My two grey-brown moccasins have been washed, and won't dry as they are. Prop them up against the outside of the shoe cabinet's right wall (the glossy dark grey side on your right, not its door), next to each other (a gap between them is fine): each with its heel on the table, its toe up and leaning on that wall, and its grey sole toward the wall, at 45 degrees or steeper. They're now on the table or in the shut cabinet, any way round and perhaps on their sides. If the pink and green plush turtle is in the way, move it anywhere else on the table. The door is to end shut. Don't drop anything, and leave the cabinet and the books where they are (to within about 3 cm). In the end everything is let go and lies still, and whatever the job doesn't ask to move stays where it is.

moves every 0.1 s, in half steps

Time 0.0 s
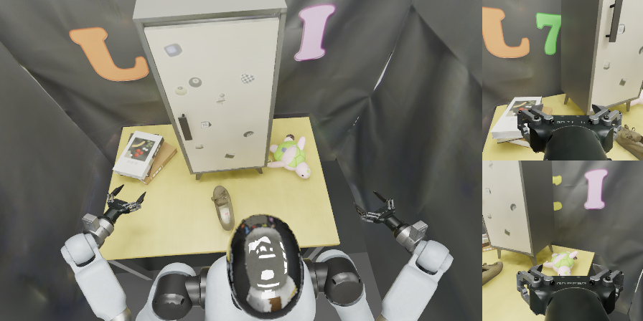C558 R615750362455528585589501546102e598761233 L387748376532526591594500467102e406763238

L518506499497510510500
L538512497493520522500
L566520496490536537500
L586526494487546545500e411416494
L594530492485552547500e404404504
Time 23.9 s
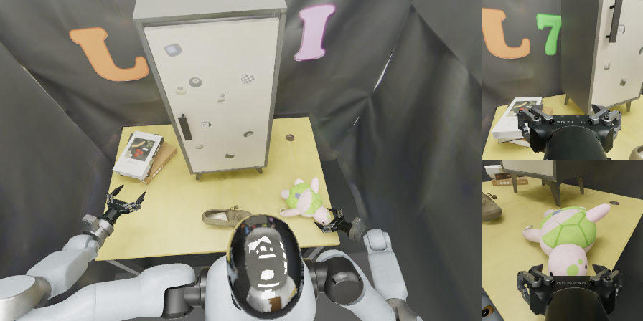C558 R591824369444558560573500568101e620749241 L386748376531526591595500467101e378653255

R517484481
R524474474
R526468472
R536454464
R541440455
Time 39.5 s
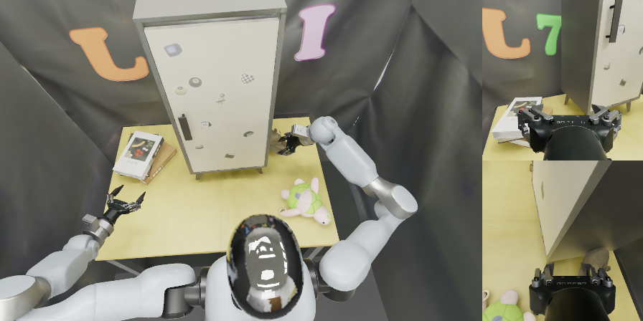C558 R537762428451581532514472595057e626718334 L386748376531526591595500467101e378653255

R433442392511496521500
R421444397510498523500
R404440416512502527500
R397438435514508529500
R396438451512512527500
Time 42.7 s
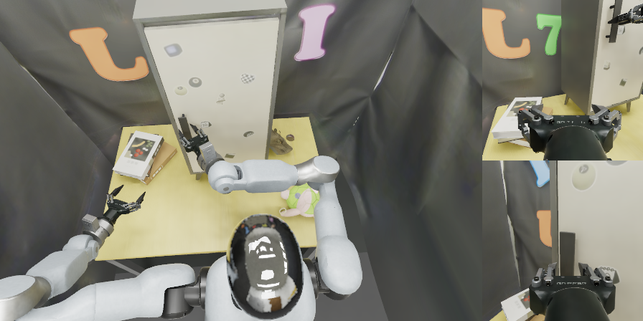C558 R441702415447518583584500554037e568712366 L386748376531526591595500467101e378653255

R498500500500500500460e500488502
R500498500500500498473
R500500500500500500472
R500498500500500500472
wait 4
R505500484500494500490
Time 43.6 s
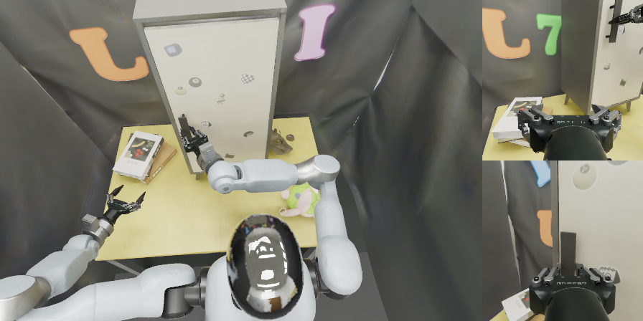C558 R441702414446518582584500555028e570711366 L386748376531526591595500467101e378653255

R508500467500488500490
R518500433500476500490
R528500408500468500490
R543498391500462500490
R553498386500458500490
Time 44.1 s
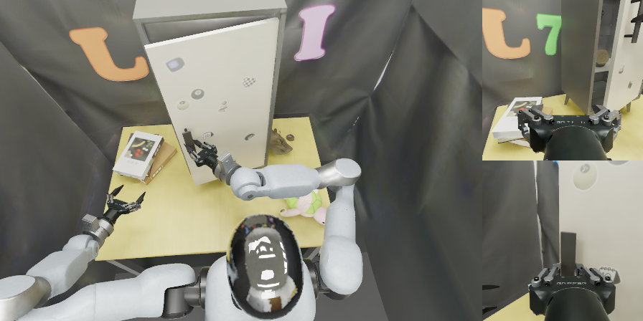C558 R447702394427519565567500575028e588712361 L386748376531526591595500467101e378653255

R565498389502458502490
R573500395500460502490
R584500402500460500490
R590498410500460500490
R599498421500460500490
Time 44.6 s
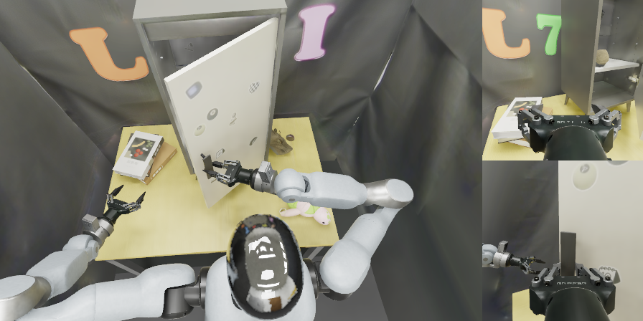C558 R467702368407518531532500595028e623711339 L386748376531526591595500467101e378653255

R603498429500460500490
R608498441500462502490
R613498450500462502490
R618498462500468500490
R620498472500472500490
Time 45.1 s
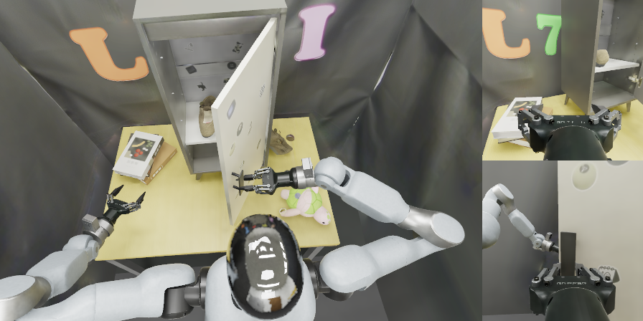C558 R495702351402518496496500600029e643705309 L386748376531526591595500467101e378653255

R621498484500476502490
R622498492500478502490
R625498504500478500490
R625498512500478500490
R600498519498484502490e500512498
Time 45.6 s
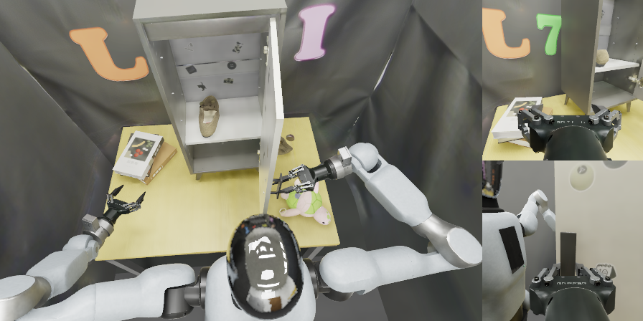C558 R525702348406519472472500596030e647702296 L386748376531526591595500467101e378653255

R576498523498488502490e497516510
R539498517
R515498515
R503498512
R503498512
R503498512
R503498512
R503498512
R503498512
R503498512
R503498512
R503498512
R503498512
R503498512
R503498512 L519494517498496494500
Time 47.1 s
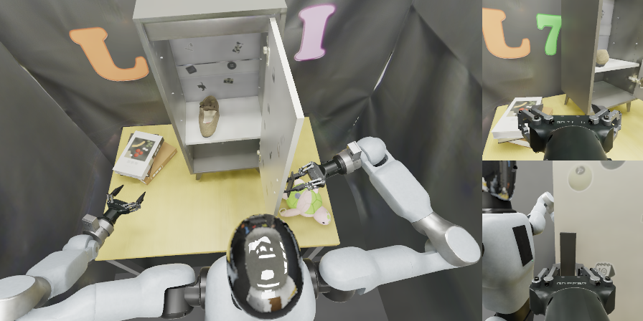C558 R532702348407518467466500594030e647704297 L387748376531526591595499468101e378654255

R503498512 L540490535495492488500
R503498512 L578478557493486482500e495516482
R503498512 L599472570489482479500e489526483
R503498512 L621460572489484479500
R503498512 L621458568489486483500
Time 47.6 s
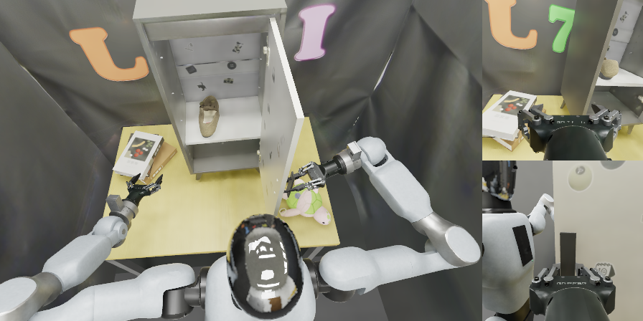C558 R532702348407518467466500594030e647704297 L405743392520532593597482486101e375661254

R503498512 L624454562487490487500
R503498512 L626452558485492489500
R503498512 L626444554484496497500
R503498512 L623440548482498503500
R503498512 L617432548483500509500
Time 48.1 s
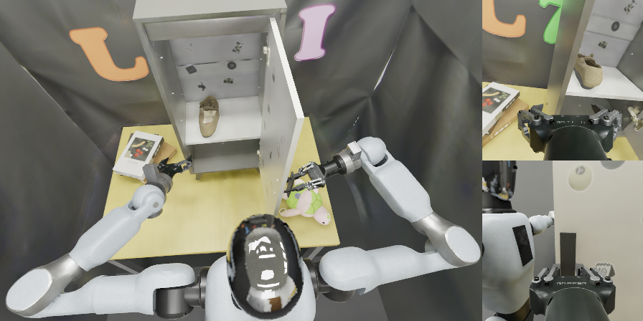C558 R532702348407518467466500594030e647704297 L432735405514547587598478496101e365691267

R503498512 L616424552481500511500e578782763
R503498512 L617414578480502523500e619630807
R503498512 L621412598478504534500e610456791
R503498512 L594444618480502531500e593382718
R503498512 L551480631482494531500e583378655
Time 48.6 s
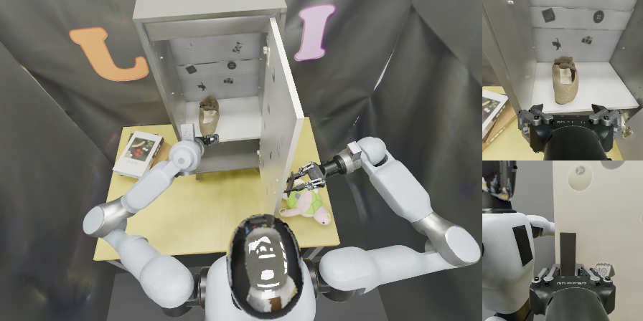C558 R532702348407518467466500594030e647704297 L458722425504564577600495499101e384715324

R503498512 L506522596489492517500
R503498512 L484548559496494504500
R503498512 L490536527
R503498512 L498516506e494488496
R503498512 Le494482496
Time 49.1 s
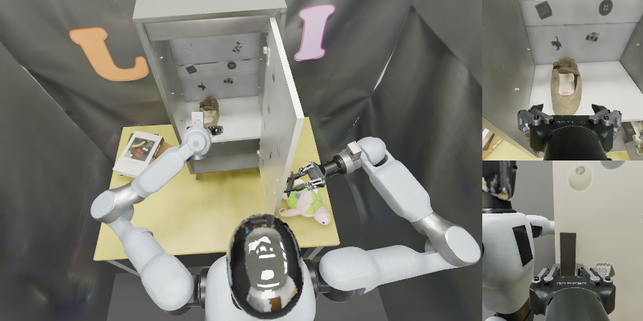C558 R532702348407518467466500594030e647704297 L458727436499566575600500502101e390709332

R503498512 L494500500
R503498512
R503498512
R503498512
R503498512
R503498512
R503498512
R503498512
R503498512
R503498512
R503498512 L505512520
R503498512 L511524537
R503498512 L507542552e513490515
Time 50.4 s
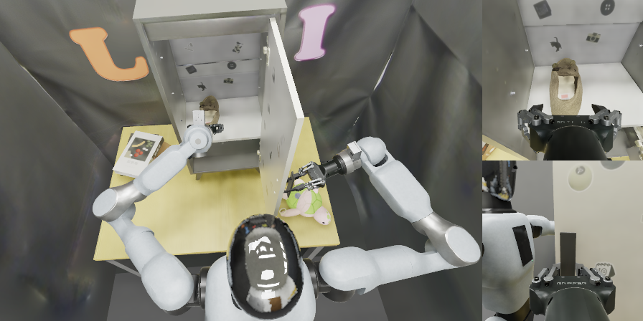C558 R532702348407518467466500594030e647704297 L459731441499566575600500502101e391709334

R503498512 L502552560e511484513
R503498512 L493542551
R503498512 L494534536
R503498512 L498528530e505480508
R503498512 L500530526e503472508
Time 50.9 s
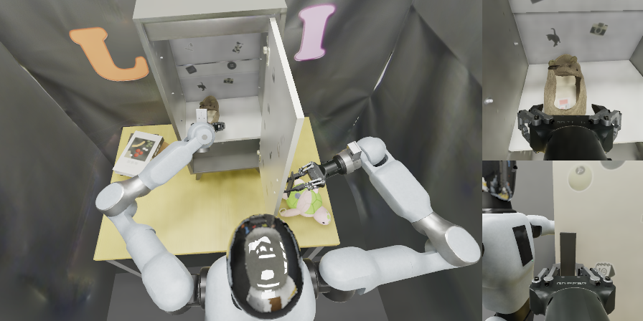C558 R532702348407518467466500594030e647704297 L459741451499567575600500502101e393706336

R503498512 L495512516500500500460
R503498512 L496502506500500500460
R503498512 L500496502500500500460
R503498512 L502498500500500500460
R503498512 L500498500500500502460
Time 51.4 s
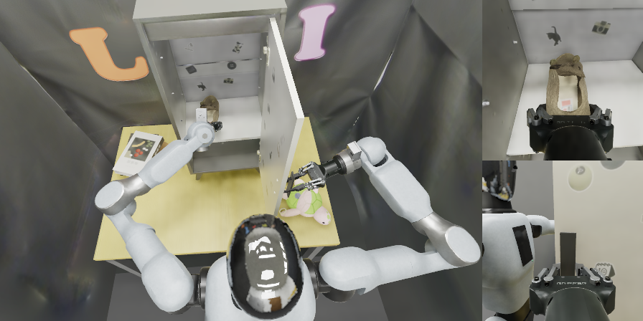C558 R532702348407518467466500594030e647704297 L459742452499567574600499502079e393704336

R503498512 L502498500500500502460
R503498512 L502498500
R503498512
R503498512
R503498512
R503498512
R503498512
R503498512
R503498512
R503498512
R503498512
R503498512
R503498512
R503498512
R503498512 L499484492
R503498512 L501466484
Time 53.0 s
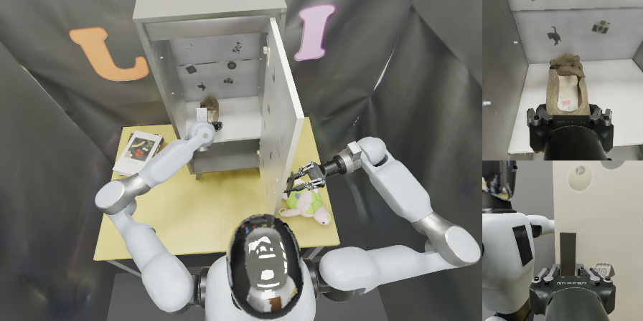C558 R532702348407518467466500594030e647704297 L459740451498567574600500503079e393703336

R503498512 L506458445
R503498512 L512462409e462460464
R503498512 L520476382e455460455
R503498512 L521486370
R503498512 L523496364
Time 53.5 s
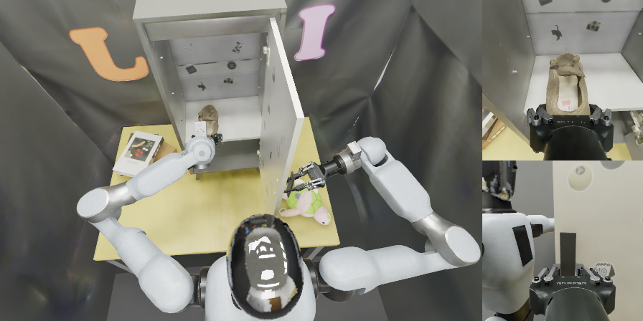C558 R532702348407518467466500594030e647704297 L460734426497567574600500504079e384697327

R503498512 L525496366500506498490
R503498512 L531494368497514492490e458478441
R503498512 L533496367493520488490e453478429
R503498512 L536520373487522487490
R503498512 L542540381483524483490
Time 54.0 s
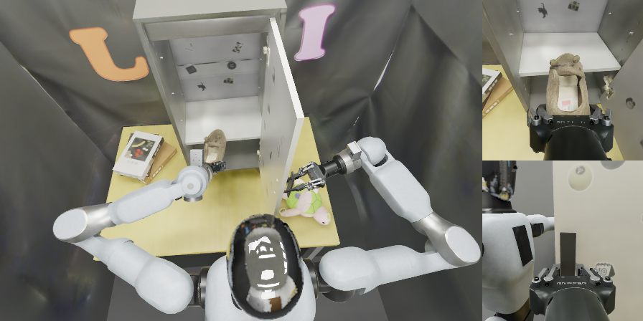C558 R532702348407518467466500594030e647704297 L467735396511572569599492493079e375694314

R503498512 L533578424479520479490
R503498512 L520608463476514478490
R503498512 L492618495484504477490
R503498512 L475612512494498476490
R503498512 L466598502501500480490
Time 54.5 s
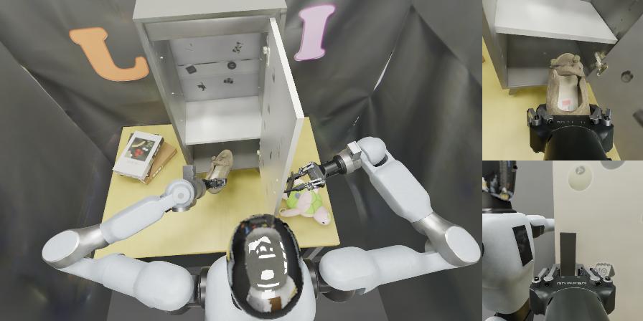C558 R532702348407518467466500594030e647704297 L470761388535574558594469483079e368702294

R503498512 L465582488507504484490
R503498512 L466564472511512489490
R503498512 L467556460512516493490
R503498512 L471544454514522499490
R503498512 L474538448514528505490
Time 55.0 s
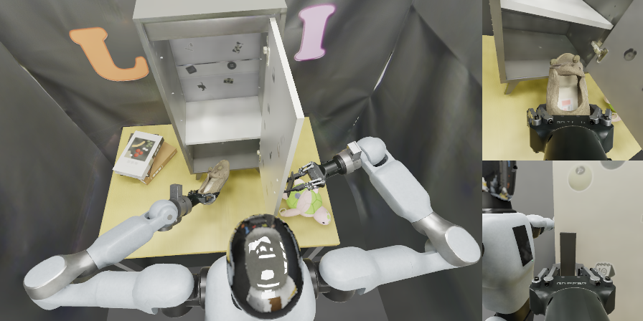C558 R532702348407518467466500594030e647704297 L462775381549564560587467464079e364699274

R503498512 L482534447515534509490
R503498512 L489532449515540513490
R503498512 L503538458515550515490
R503498512 L512544465515556517490
R503498512 L523556480513562515490
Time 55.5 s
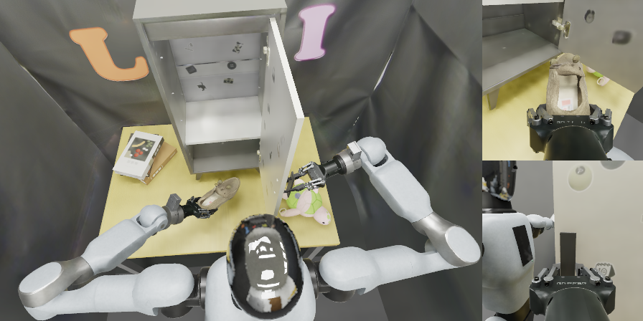C558 R532702348407518467466500594030e647704297 L464784369565563543564486424079e365699272

R503498512 L533564490511564513490
R503498512 L538576499511564511490
R503498512 L542584503511566509490e525578605
R503498512 L539600509509556507490e535588598
R503498512 L535612514506542504490
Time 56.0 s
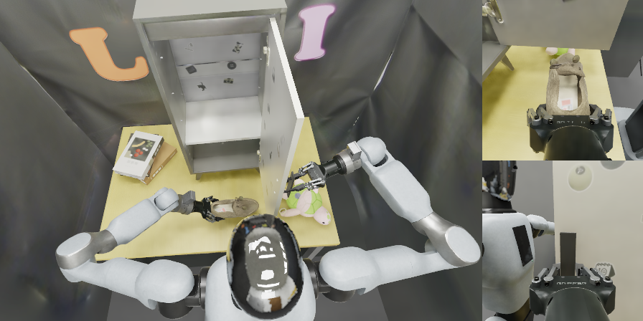C558 R532702348407518467466500594030e647704297 L477805369574566509512500401079e369714295

R503498512 L515600507502522502490
R503498512 L496580502
R503498512 L490544499
R503498512 L498516496
R503498512
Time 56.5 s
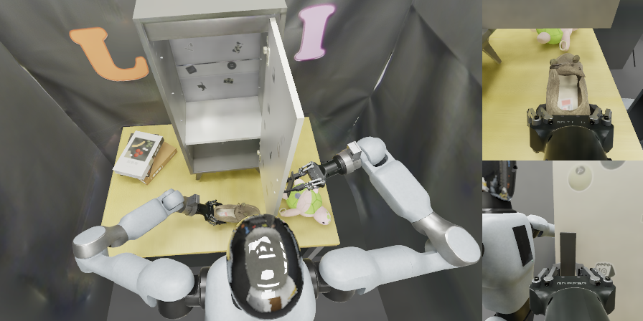C558 R532702348407518467466500594030e647704297 L478818369574567504506500400079e374722302

R503498512
R503498512
R503498512
R503498512
R503498512
R503498512
R503498512
R503498512
R503498512
R503498512
R503498512 L498512502
R503498512 L498526502
R503498512 L498532502
R503498512 L496532500498498502490
R503498512 L496520498
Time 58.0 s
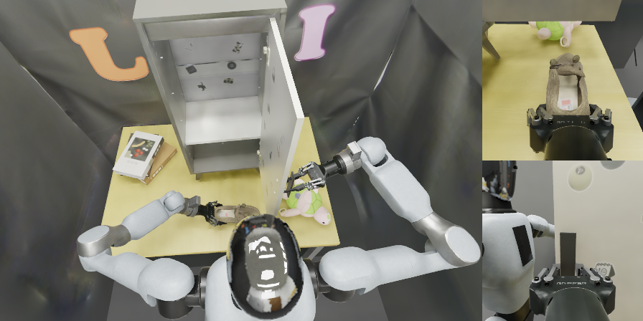C558 R532702348407518467466500594030e647704297 L478823370574567505507500400079e375724304

R503498512 L498508498
R503498512
R503498512
R503498512
R503498512
R503498512
R503498512
R503498512
R503498512
R503498512
R503498512
R503498512
R503498512 L500500500500500500523
R503498512 L500500500500500500523
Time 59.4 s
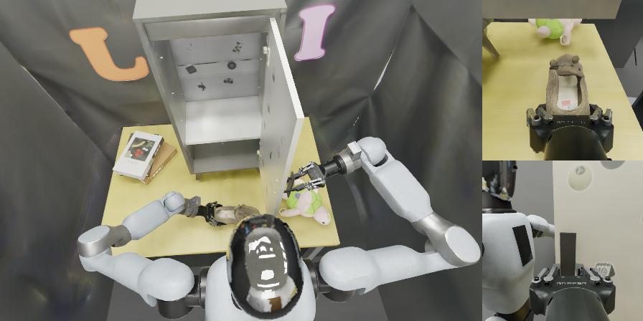C558 R532702348407518467466500594030e647704297 L478824369574567505507499400088e375724304

R503498512 L500500500500500500520
R503498512 L500500500500500500507
R503498512
R503498512
R503498512
R503498512
R503498512
R503498512
R503498512 L488490499
R503498512 L478480497
